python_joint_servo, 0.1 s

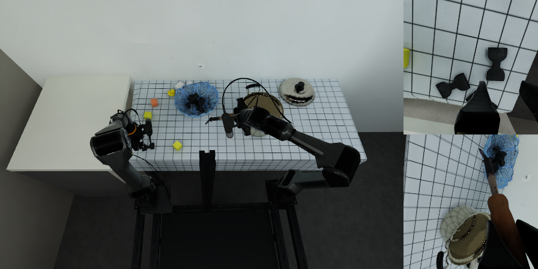R joints 51 75 -62 -26 53 -42, 257 -98 275, 56 16 -81, 78 22 59, 30. L joints 16 96 -45 -8 44 102, 254 354 64, 1 -9 -100, -98 -17 1, 50. Camera -197 43 1008, 46 1 -89, -3 -100 -2
right.servo_j([0.885, 1.307, -1.075, -0.461, 0.922, -0.735])
right.gripper.move(0.030)
left.servo_j([0.284, 1.673, -0.790, -0.144, 0.759, 1.781])
left.gripper.move(0.050)

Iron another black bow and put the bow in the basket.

right.gripper.move(0.000)
left.servo_j([0.289, 1.671, -0.786, -0.137, 0.769, 1.780])
left.gripper.move(0.051)
